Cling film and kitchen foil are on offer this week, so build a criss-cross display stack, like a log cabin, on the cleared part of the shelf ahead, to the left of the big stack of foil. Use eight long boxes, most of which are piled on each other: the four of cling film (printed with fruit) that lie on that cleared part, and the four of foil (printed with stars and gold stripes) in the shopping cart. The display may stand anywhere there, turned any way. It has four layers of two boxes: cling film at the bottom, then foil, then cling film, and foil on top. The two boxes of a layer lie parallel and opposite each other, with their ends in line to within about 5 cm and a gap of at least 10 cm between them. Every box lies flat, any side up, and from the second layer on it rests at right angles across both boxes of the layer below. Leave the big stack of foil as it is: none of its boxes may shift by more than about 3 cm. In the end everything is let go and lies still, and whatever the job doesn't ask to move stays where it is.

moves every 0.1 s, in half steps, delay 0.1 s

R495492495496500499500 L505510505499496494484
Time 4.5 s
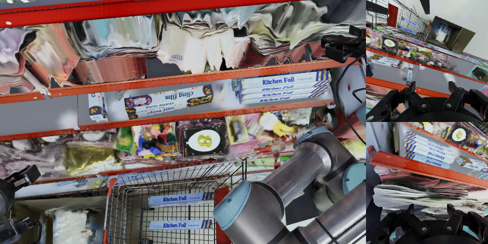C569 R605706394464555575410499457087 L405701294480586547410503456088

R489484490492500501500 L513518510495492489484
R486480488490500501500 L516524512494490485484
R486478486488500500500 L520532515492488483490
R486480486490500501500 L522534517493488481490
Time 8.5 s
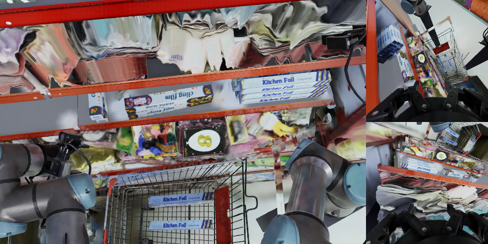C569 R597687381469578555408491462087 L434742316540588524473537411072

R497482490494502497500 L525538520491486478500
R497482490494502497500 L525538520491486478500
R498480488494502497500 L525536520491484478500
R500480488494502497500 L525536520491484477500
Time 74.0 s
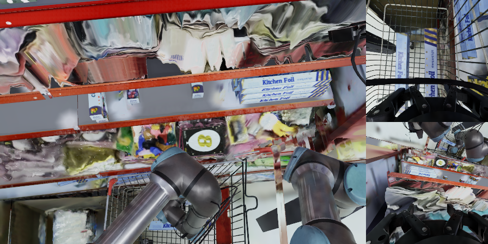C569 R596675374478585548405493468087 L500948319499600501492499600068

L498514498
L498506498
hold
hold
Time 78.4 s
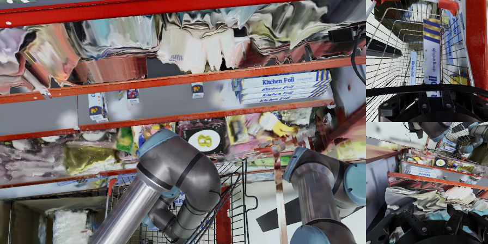C569 R596675374478585548405493468087 L489893316499600509490491599035

L499356552532500503490
L501342563538500503490
L502330571542500504490
L502366557534500503490
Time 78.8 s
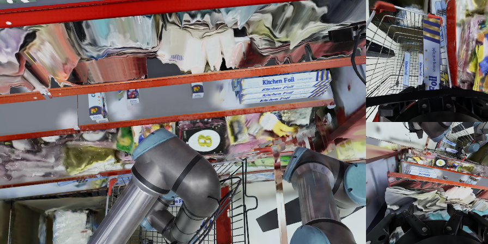C569 R596675374478585548405493468087 L489876322497598521490479597035

L502362559534498503490
L501356561536498503490
L502342567540498504490
L502328571544500504490
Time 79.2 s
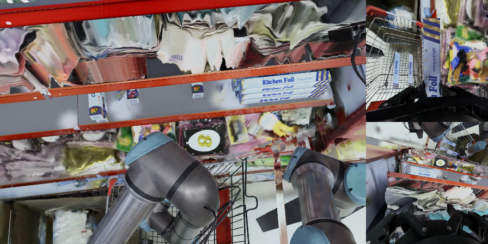C569 R596675374478585548405493468087 L489859329496593535490464593035

L502364555534500503490
L502360557534500503490
L502356559536500503490
L502342569540500504490
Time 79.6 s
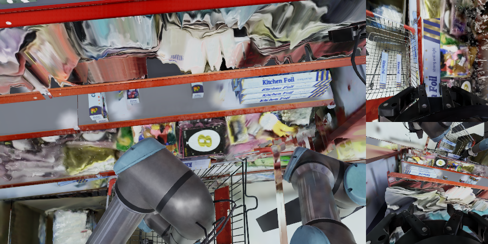C569 R596675374478585548405493468087 L489841337494587550491450586035

L501330575542500504490
L502366559534500503490
L501364565534500503490
L500362573534500503490
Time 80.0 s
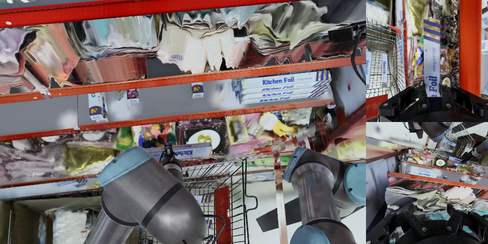C569 R596675374478585548405493468087 L489823345493578563492437577035

L497352589538500503490
L497344603542498504490
L496378582532498503490
L495378590532498505490
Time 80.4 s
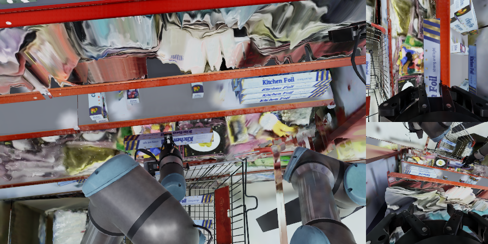C569 R596675374478585548405493468087 L489807355492567573493426567035

L494378598534500505490
L494372614536500505490
L492364628540500504490
L491394602530500502490
